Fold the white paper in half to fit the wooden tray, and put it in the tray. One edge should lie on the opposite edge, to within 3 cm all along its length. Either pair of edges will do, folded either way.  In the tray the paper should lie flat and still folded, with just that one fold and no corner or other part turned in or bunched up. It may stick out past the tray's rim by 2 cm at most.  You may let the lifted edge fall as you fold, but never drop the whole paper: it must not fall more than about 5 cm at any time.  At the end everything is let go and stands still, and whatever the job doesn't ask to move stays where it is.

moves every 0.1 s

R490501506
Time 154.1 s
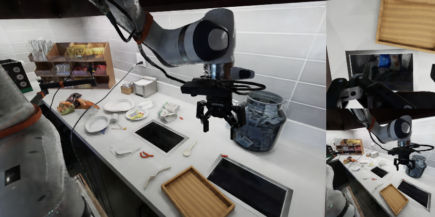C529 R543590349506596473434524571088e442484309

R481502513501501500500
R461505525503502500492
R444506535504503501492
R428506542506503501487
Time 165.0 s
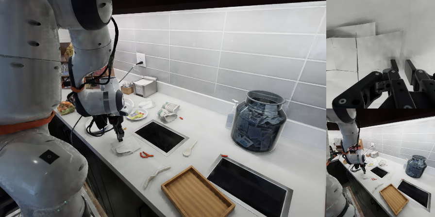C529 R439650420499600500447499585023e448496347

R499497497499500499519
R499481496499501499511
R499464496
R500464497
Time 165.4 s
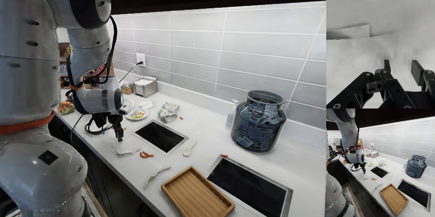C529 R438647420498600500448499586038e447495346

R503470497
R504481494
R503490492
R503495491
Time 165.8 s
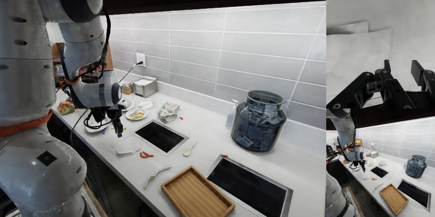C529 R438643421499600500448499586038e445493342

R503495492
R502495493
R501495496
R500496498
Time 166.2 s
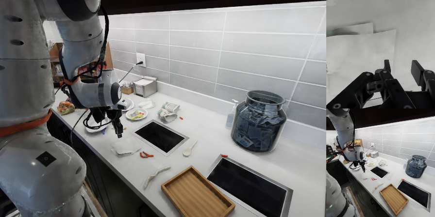C529 R439642419500600499448500585038e444492340

R500497499
hold
hold
hold
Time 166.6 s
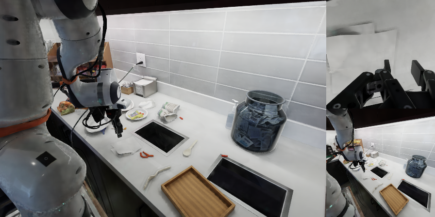C529 R439641419500600500448501585038e444491339

R500502501
R500502501
R500502501
R500502501
R500502501
R500502501
R500502501
R500502501
R500502501
R500502501
R500501502
R500501502
R500500502
R500500502
R500500503
R499509501
R499516500501502500500
R499518499
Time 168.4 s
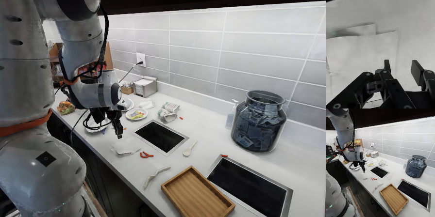C529 R439643418500600499448501586038e445492341

R498520500
R497519501
R496515502
R496513503
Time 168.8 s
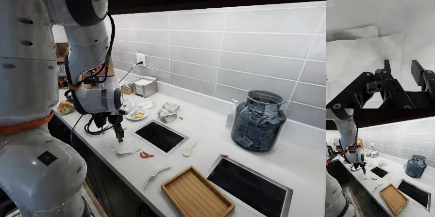C529 R440648417499600499449501586038e447495345

R496511504
R497510505
R497510504
R497510504
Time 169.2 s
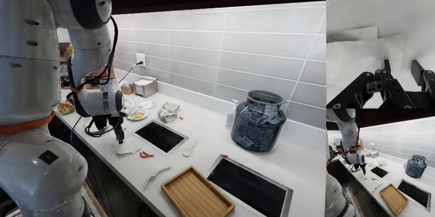C529 R440651418499600499449501586038e448496347

R496508504502501499463
R496508504502500499463
R496508503501500500465
R494509503501500500474
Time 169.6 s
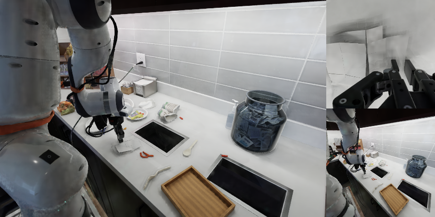C529 R440650419500600500449500586013e448496347

R494510501501501500484
R495510498500501500492
R495509498500501500492
R495509498500501501492
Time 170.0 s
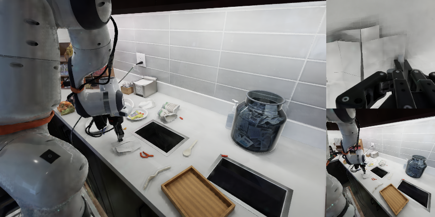C529 R440651419500600500449500586009e448496347

R495509498
R495509498
R495509498
R495509498
R496500497
R496491497
R497478496
R497465494
R501450491
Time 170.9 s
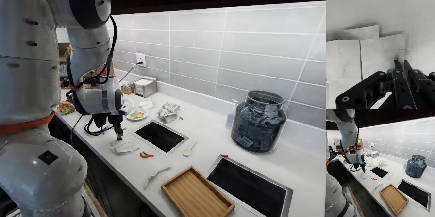C529 R438648420498600500450499587009e447495345

R505440487
R508434481500499497492
R510432476500499497492
R510437473500499496492
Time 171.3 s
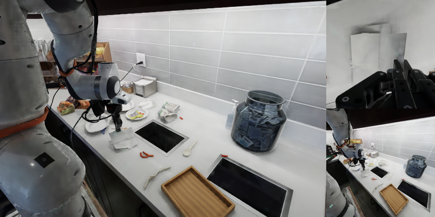C529 R439634420497600500451498587009e441489334

R510442473500499496492
R508459477500499497492
R505474481
R502486484
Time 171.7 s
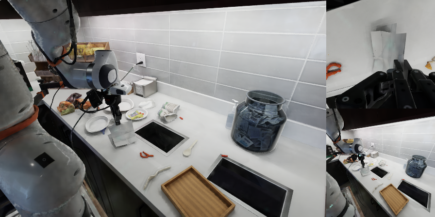C529 R442621416499600501450499587009e433485321

R501493486
R500495488
R500494491
R500494495
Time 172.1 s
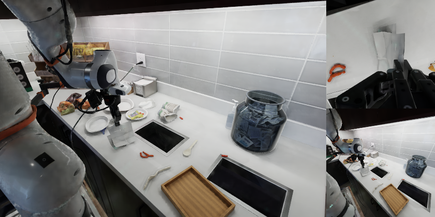C529 R442621414499600500450499586009e432485319

R500495497
R501497499
hold
R501501501
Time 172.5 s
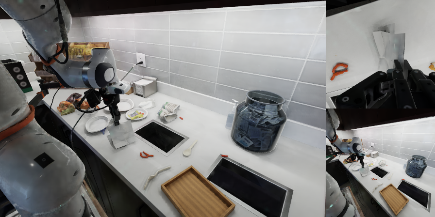C529 R442619413500600500450500586009e430485317

R500502502
R500502502
R499502502
R499502502
R499502502
R499502502
R499502502
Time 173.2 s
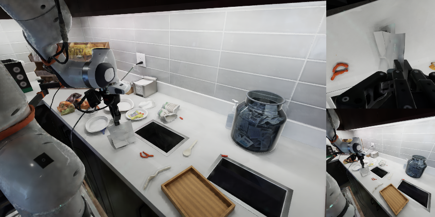C529 R442619413500600500450500586009e430485317

R499502502
R499501502
R500500503
R500500503
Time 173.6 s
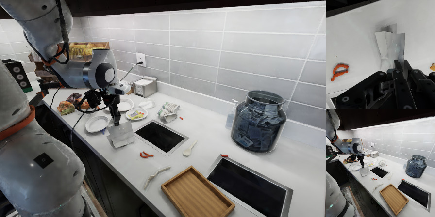C529 R442620413500600500450500586009e430485317

R500499503
R500499503
R500500502
hold
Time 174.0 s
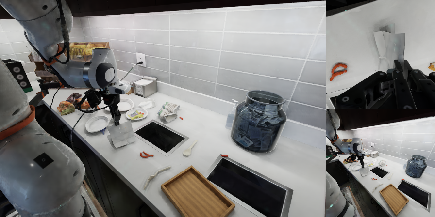C529 R442620413499600500450500586009e430485318

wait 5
R502490499
R503480497
R511469490500504499492
R518459481499509500492
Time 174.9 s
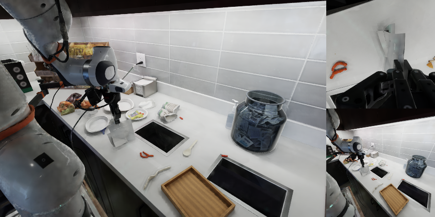C529 R443617414499600500451499587009e429485316

R536458468499517499492
R550459458500523499492
R564469448500530499492
R571479441500534500492
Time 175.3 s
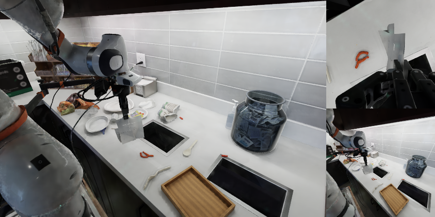C529 R459606406500600500471500596009e425484306

R574488437500537500492
R574493437500538500492
R573496438499538500492
R572498439499538500492
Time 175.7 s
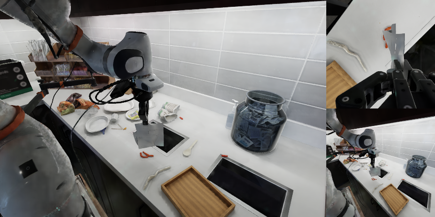C529 R483605390499600502508498600009e422485302

R572499440498537500492
R573501440498537500492
R572504442498537500492
R573507445498536500492
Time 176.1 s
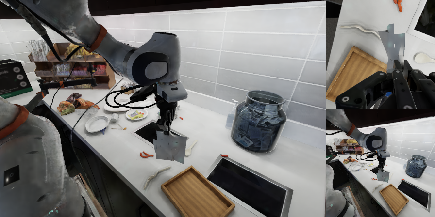C529 R506605373499600502543499590009e424485304

R572509450498535500492
R571511454498534500492
R565513459498530500492
R560515462498527500492
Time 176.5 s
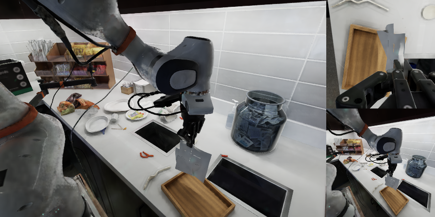C529 R526607358500600502570499571009e432484308

R549517466498521500492
R540519469498516500492
R519524476498510500492
R502527481499506500492
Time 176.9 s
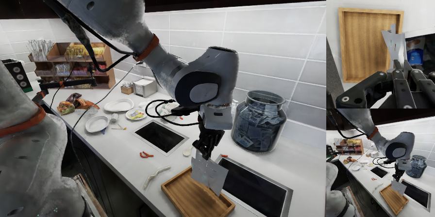C529 R536612349499600502580500560009e442484311

R486526483499503500492
R476523481
R471521478
R469519477
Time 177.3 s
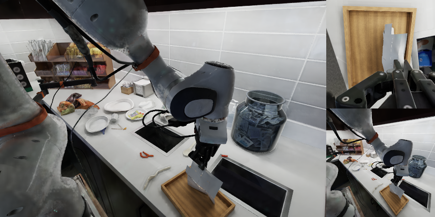C529 R532620345498600501581501559009e444484311

R470519477
R472520478
R476521481
R480522484
